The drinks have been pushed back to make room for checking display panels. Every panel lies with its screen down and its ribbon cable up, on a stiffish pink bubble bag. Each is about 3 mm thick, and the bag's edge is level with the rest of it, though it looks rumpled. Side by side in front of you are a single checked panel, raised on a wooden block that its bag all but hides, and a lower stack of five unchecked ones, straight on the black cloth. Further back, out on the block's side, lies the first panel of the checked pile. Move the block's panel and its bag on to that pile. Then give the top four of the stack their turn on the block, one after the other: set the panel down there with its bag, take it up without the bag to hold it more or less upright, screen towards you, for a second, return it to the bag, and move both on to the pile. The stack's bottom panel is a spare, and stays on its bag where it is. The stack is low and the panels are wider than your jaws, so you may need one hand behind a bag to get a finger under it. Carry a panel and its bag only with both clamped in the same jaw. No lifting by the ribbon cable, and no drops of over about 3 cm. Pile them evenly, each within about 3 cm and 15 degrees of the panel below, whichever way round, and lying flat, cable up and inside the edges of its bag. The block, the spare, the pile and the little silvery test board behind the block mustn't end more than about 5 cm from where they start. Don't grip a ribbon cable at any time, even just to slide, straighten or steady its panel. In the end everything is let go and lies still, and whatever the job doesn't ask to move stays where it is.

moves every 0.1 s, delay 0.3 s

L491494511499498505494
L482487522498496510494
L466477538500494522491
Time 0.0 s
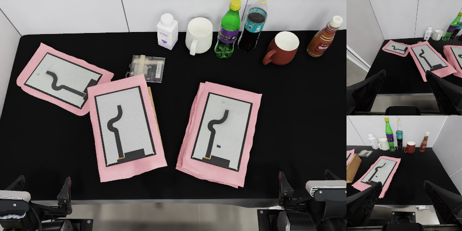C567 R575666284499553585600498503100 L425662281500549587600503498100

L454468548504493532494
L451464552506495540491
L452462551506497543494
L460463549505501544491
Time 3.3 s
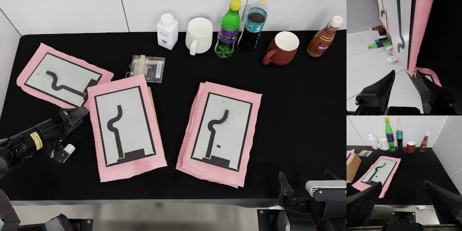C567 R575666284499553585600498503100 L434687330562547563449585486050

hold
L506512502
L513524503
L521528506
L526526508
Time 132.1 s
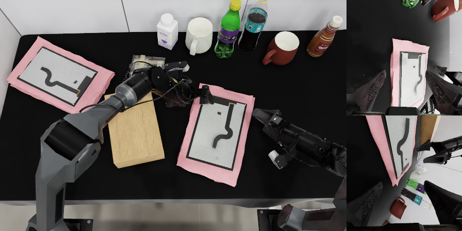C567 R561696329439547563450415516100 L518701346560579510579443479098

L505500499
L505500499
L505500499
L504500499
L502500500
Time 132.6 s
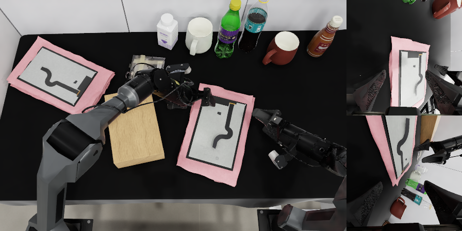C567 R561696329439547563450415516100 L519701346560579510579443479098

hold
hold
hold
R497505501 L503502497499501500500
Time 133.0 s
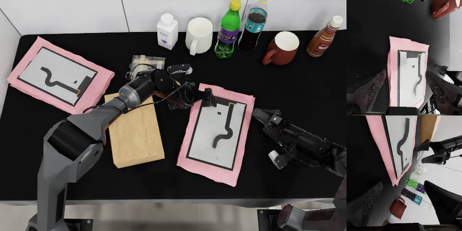C567 R561696329439547563450415516100 L520702345561579510579442479098

R494511502 L506506493498502501500
R493515503 L507508491498502501500
R493517504 L507508491498503501500
R496514503 L506507492
R499512502 L505506493498502501500
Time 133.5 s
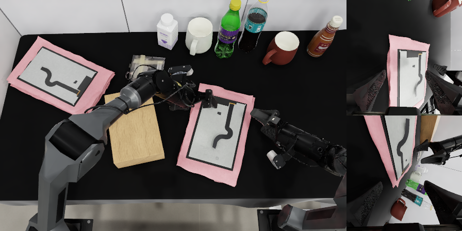C567 R560698329438547563451414516100 L521704344560579508579442478098

R500508500 L508504493
R500505499 L511504493
R500504499 L514503492
R500504498 L514504491
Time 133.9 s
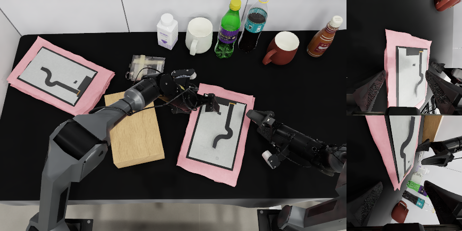C567 R559701330438547563451414516100 L522705343560580506579443478098

R500504498 L511504491
R500504498 L509505491
R500503498 L508505491
R500503498 L507504491
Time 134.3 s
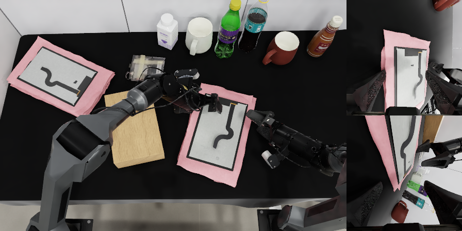C567 R559701330438546564451414515100 L524705342560580507579443477098

R500503498 L507504491
R500503499 L507504492
R501503499 L506504492
R501503499 L504505493
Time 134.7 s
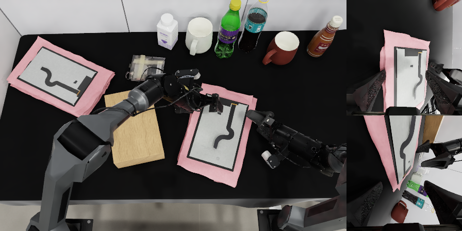C567 R559701330438546564451414515100 L525705342560580507579443477099

R501502499 L503505493
R501502499 L503504493
R501502499 L502504494
R501502499 L501504494
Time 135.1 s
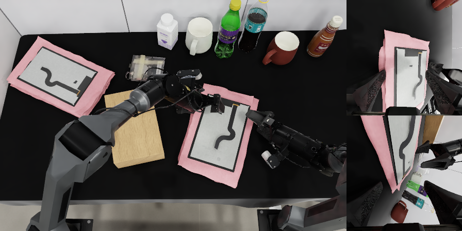C567 R558701330438546564451414514100 L526705342560580507579443476099

R500502499 L500504495
R500502500 L500504496
R501502500 L500503497
R496502499500502500500 L500503497
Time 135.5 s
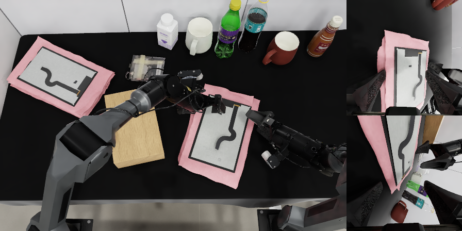C567 R558701330438546564451414514100 L527705342560580507579443476099

R491502498500505500500 L500503496
R489501499500504500500 L500503497
R489500500 L500504497
R492497499 L500504496
R494495499 L500503497
R496494498499500500487 L500504496
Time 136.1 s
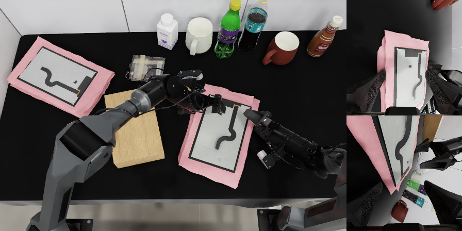C567 R556701331441545567452414516099 L527705342560580507579443477099

R497494499499500500487 L500504496
R494493501502500502477 L500503496
R490492505504499503483 L499504496
R485491507506499504475 L500504496
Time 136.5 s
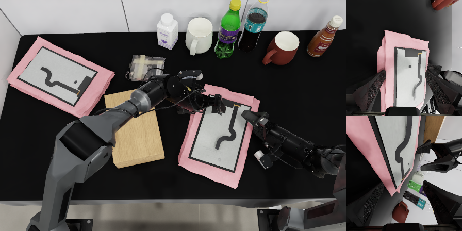C567 R555703330442550565451416521087 L527705342560580507579443477099

R481488510507498506483 L500504496
R478484510508497509477 L499504496
R479480511510498509485 L499504496
R480475511511497511468 L500504496
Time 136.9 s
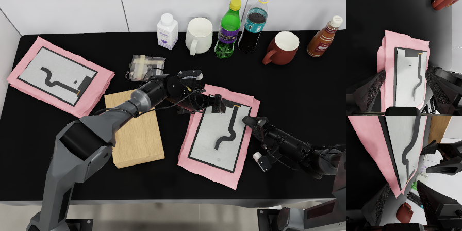C567 R554706329444553564449417524056 L527705342560580507579443477099

R480471510512495512474 L500504495
R478464510513494513470 L496499496
R483465509512495512481 L491495498
R484467509510495509485 L486483500
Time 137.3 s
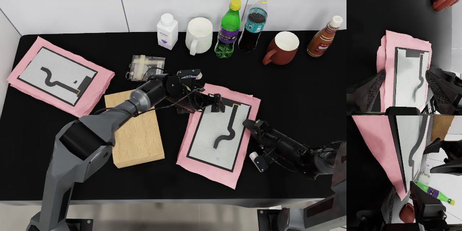C567 R553707330445551566453416526020 L526705342560580507579443477099

R485470507509495505488 L482473501
R488477505507495502491 L484474500
R493485504505497500493 L489476501
R498488505505498500494 L494475505503500498500
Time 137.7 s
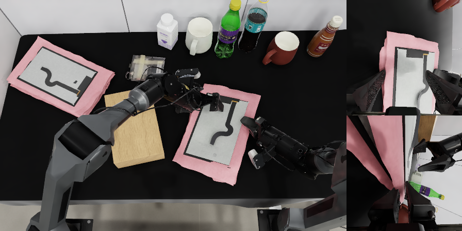C567 R550701331440542568461410521010 L524705343559580506579443478099

R499489507505499500494 L495475507504499497500
R499489507505499500494 L496475508505499497500
R500489507505499500494 L496474509505499497500
R500490506504499500494 L498478508504499497500
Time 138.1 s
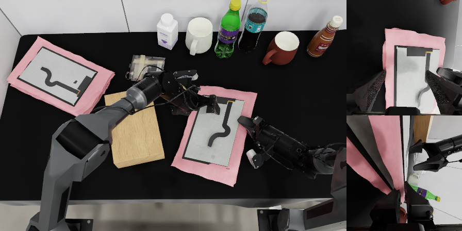C567 R548699331437541566461410519007 L522705340557582501580444479099

R500492504503500501495 L498489506502499498500
R500493503 L496502504
R499494502 L496507504
R500494502 L497507502
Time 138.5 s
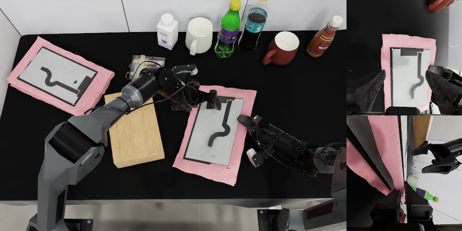C567 R548698331437540566460410516006 L522697341560580505578442477099

R499495502 L497506502
R499496502 L498506501
R500496502 L499505500
R500497502 L499505499
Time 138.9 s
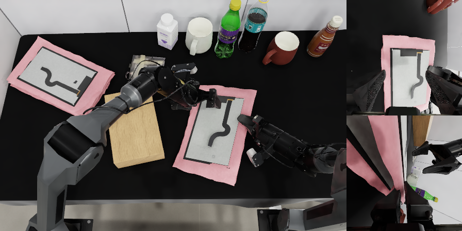C567 R548698331436540566460410516006 L522697342560580505578442477099

R500497501 L500503499
R500498501
hold
hold
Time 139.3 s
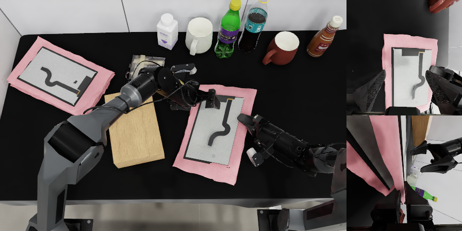C567 R547697332436539567461409515006 L521698342560580504579443477099

hold
hold
R500497500 L499493502
R500493500 L497486502
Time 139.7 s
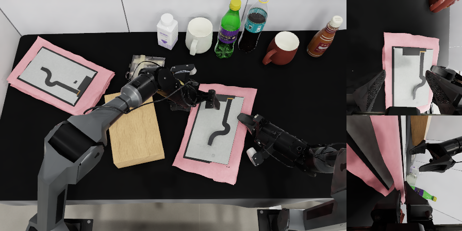C567 R547697332436538567461409514006 L521698342560580504579443478099

R500488500 L495476502
R500485499 L493469502
R500492498 L494473501
R500498497 L496480501
R501503498498500498496 L498488500
R501504498 L498492499
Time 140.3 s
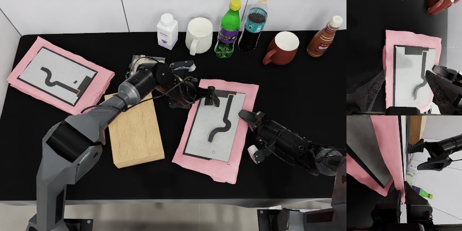C567 R547692333436536568463408513006 L520694342560580504579442478099

R501504498 L498493499
R501504499 L498493500
R500503499 L499493500
R500502499 L500495500
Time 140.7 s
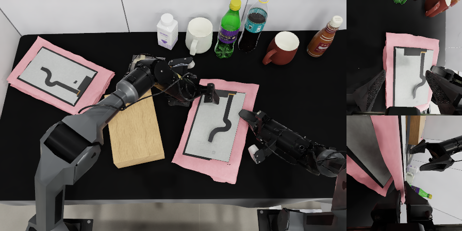C567 R547691332436536568462408514006 L520692343560580504579442478099

L500497500
hold
hold
hold
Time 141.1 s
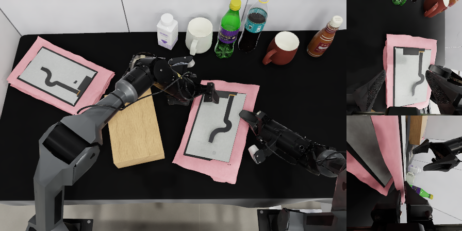C567 R548692332437538568461409515006 L520690343560580504579443478099

L490489506507500501494
L480477512513499501494
R499493500 L460472523524500505490
R499487500 L445473532533500510493
R496476501500499500496 L434480535539503515489
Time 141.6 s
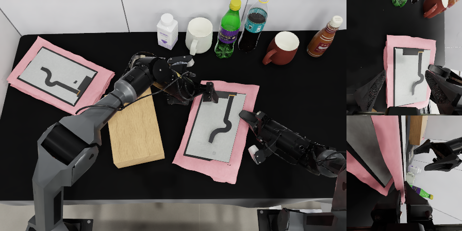C567 R548692332437538567461409515006 L518688343559580506579444476095

R492469501 L431484534540504518492
R481462502499496500496 L430486529539507521489
R472460504499494501496 L431486525538508523493
R461464506499492501496 L433486519537510525490
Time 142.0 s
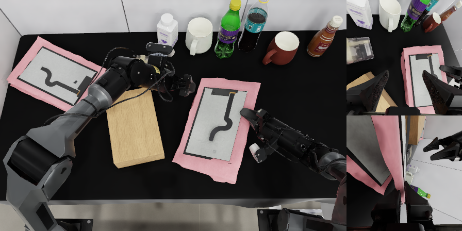C567 R547685332436538567460409513006 L497678352548579537585469457080

R455470508499492500496 L435486515536511526493
R450478509499492500496 L438486511534513527489
R448484511499491500496 L440486508533514528492
R446492512499491500496 L444486503531515530490
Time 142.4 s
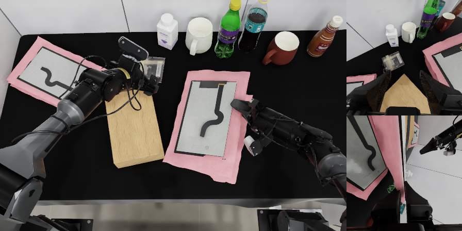C567 R535673333430538560459409509006 L474673358532571563582512444068

R445498514498491500496 L448487499530515531493
R445502514499492501496 L453490495528516532489
R445504514499492501496 L456492493527517533492
R444507514500491501496 L461496489525519534490
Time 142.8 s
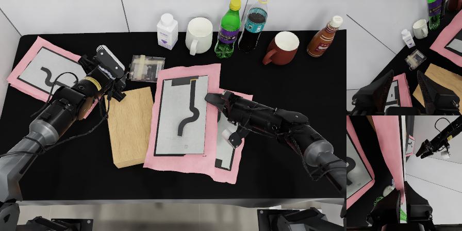C567 R516669335422538550457410503006 L454668358522556580562555444055

R444509514500491500496 L465499486523520534493
R444513513500491500496 L470504482519521534491
R445515513500491500496 L474508479517522535494
R451516512500492500496 L479516475514525534500
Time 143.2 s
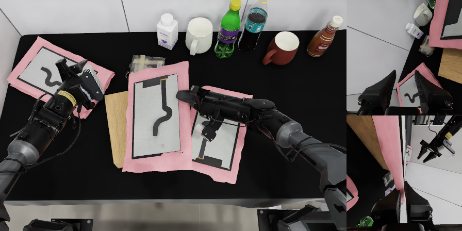C567 R499670337417538541458409500006 L440666356519543588530583453043

R456517511501492500496 L483522471512528534500
R466517509501494500496 L490532464508532530500
R473518506501495500496 L495540458505535528500
R484516503501497501496 L504549456499536517500
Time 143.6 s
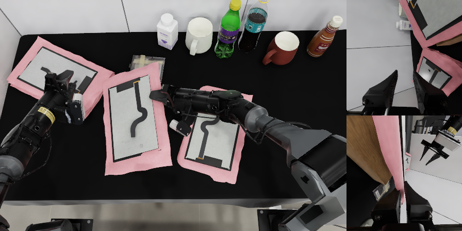C567 R482676340413539531458409496005 L429669349524536590484593467037

R491514502 L510554456495536509500
R496511502501500501514 L516548466492529499500
R499510502501500500514 L518540476490521493500
R500512501501500498526 L514525486493512493500
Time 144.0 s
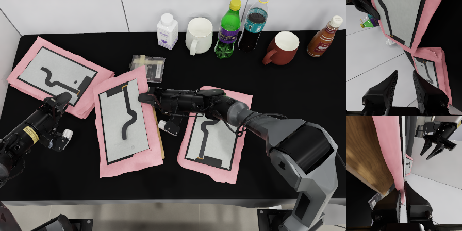C567 R474684341413541527456410493005 L425682335547543577447583485037

R501517501502500495517 L508512493496506495500
R502521501501500494514 L505504497498502497500
R502523501501500493507 L504502498499501497500
R505516501501500494522 L504502498499501496500
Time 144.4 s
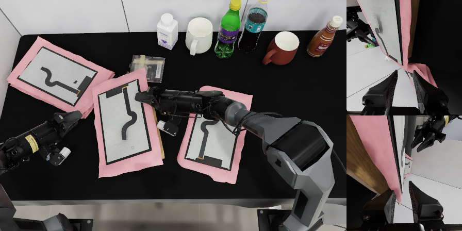C567 R473684341412539527458410493030 L429691330560547565447584488037

R507509502501500495519 L504502498499501497500
R513502502501500496527 L503502499499501497500
R518498504501501497519 L502502499
R524490506501501497527
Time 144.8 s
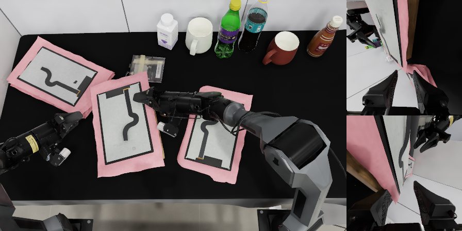C567 R474687341413542526455411492058 L430692329562546564448585489037

R528486506501501497519
R512491496501501495512
R496498486502501492500
R484505480502502489505
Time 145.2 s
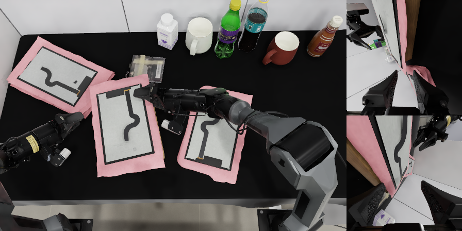C567 R479683343413542527454412492093 L430692329563545563449586489037

R480509478503503488500
R489510487502503490500
R498508497502503493500
R504507503502502496500
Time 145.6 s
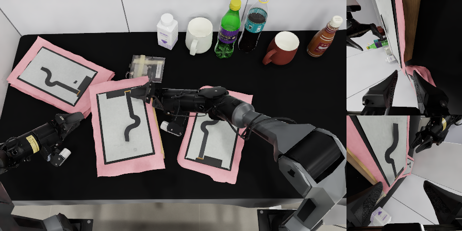C567 R475680336416547527449415490099 L430692329563545563449586489037

R505505505502502497500
R504504505502502497500
R504505505502502497500
R504504504502502498500
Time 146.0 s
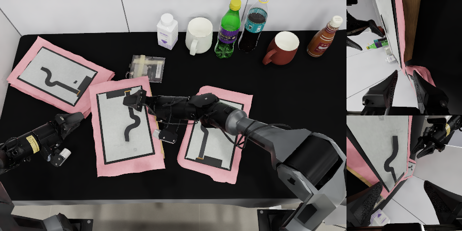C567 R473681334418550528446417490099 L430692329563545563450586489037

R502503502
R501502501
R501503500
R501503499
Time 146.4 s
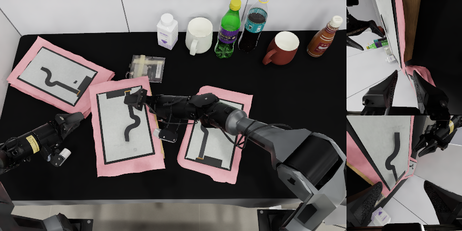C567 R474681335419551530444418489099 L430692329563545563450586489037

R501502499
R500502499
hold
hold
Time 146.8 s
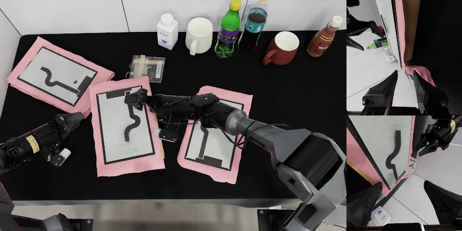C567 R474682336420551531444418489099 L430692329563545563450586489037

R502505502 L508504507498503498500
R503510504 L516508514497507496500
R502515503 L522506515497506496500
R501520502 L525501513499504498500
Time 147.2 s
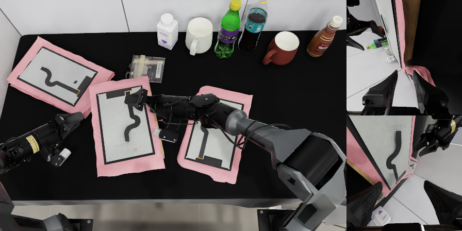C567 R474682335420551531444418489099 L431693329563545563450586488037

R497517499 L523498509
R494511497 L520499507
R486511492 L514499506
R478511488 L510499504
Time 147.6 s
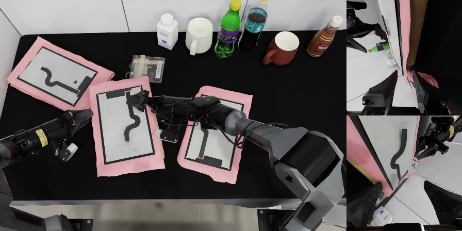C567 R475684337420550532444418488099 L439694333569544557453588490036

R470512487498499499500 L505499502
R464512486497498499500 L503499501
R462512486497498499500 L501498501
R461512485496497499500 L501498501
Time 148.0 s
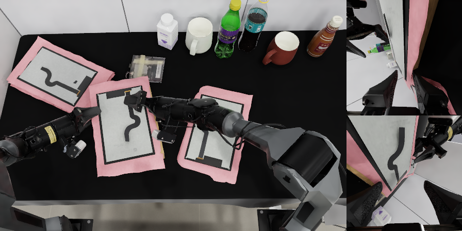C567 R472684336420549534444418488099 L442695334569544557453588489036

R464513485496497500500 L500498500
R467513485495497500500 L501497500
R471512483496496500500 L503495500
R475512483496496500500 L503495500
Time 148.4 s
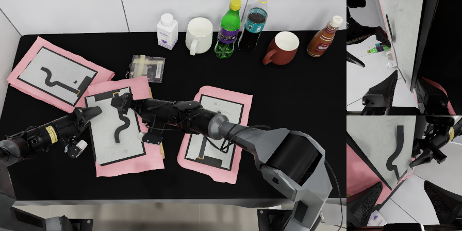C567 R462684335421550536443419488100 L442695335568545558452587488036

R491503488496496501500 L503497500
R505494494496496501500 L503498500
R517489496496495501500 L495497499
R527483498497496501500 L487497498
